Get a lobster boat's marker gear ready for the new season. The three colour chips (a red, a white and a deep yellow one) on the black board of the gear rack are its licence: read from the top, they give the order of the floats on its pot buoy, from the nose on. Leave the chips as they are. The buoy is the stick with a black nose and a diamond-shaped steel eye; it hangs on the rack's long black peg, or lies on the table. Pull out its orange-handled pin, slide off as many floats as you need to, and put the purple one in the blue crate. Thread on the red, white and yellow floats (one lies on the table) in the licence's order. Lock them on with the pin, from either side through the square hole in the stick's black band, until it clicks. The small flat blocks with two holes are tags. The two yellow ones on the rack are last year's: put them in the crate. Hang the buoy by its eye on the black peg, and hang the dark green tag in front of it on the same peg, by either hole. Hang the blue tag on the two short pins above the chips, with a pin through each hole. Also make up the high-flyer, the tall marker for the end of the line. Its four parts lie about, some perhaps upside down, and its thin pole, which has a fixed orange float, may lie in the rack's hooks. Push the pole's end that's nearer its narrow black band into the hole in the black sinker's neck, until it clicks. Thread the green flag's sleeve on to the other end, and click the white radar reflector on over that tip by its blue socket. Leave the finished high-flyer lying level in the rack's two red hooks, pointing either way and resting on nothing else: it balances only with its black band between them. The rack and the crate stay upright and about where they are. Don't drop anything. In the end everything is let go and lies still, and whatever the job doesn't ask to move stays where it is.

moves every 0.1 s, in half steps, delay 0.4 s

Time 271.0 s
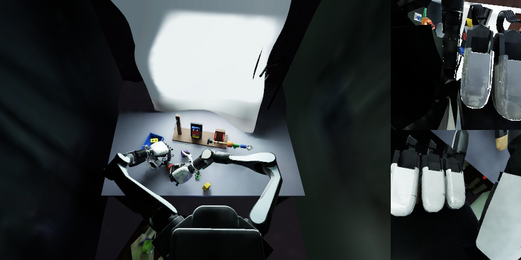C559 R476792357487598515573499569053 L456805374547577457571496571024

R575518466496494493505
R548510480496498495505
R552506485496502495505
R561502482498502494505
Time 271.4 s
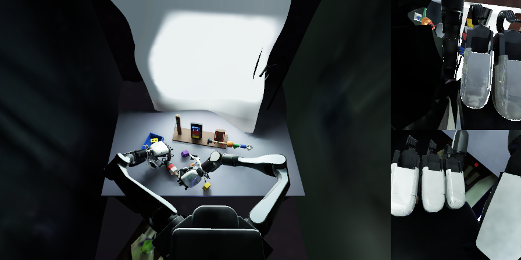C559 R488793351490599514570497572054 L456805374547577457571496571024

R561504482496502493505
R559504487494506493506
R554500491492510494506
R550500492490510495505
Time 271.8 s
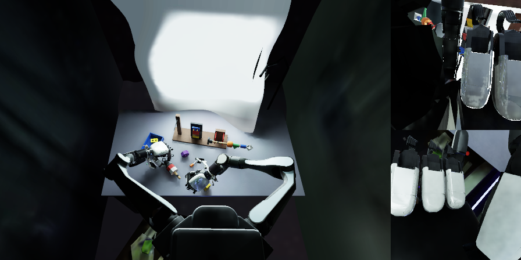C559 R498794347493599512568496573054 L456805374547577457571496571024

R536504489493506496505
R529508485493502496505
R522508481493500496505
R516506485493500498505
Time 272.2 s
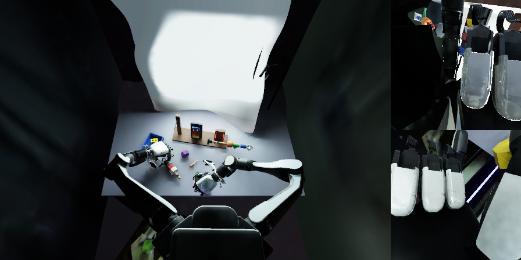C559 R508795344497600508571497571056 L456805374547577457571496571024

R513506488493500498500
R513506488493500498500
R513506488
R514506490495502497500
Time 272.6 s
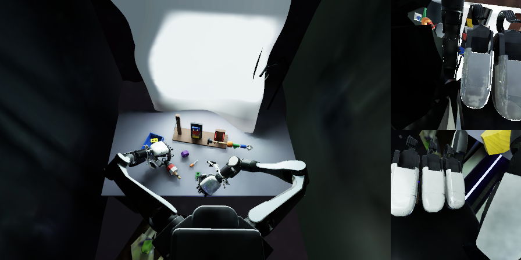C559 R513796342499600504572498570057 L456805374547577457571496571024

R510506493
R505502494
R503502495
hold
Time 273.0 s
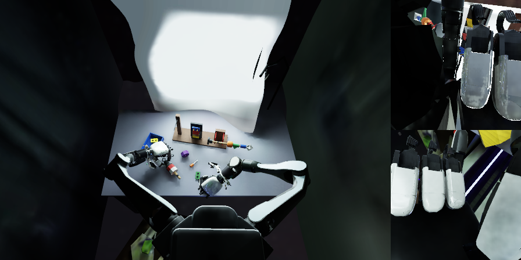C559 R515797340500600500572500570057 L456805374547577457571496571024

hold
hold
R501512496
R501520496
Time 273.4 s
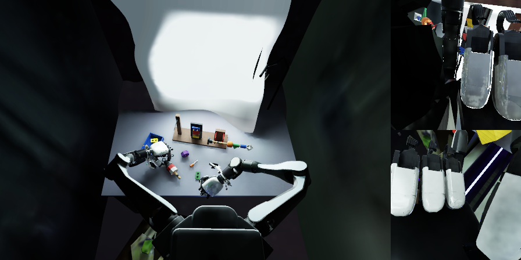C559 R516797339501600499572500569057 L456805374547577457571496571024

R501524496
R499520498
R499518498
R499516498
R498516499
R498516501
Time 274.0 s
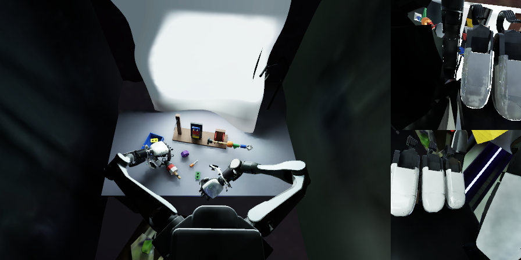C559 R516800337501600498572501570057 L456805374547577457571496571024

R499512502
R501508502500500500467
R499504502500500500467
R498502501500500500478
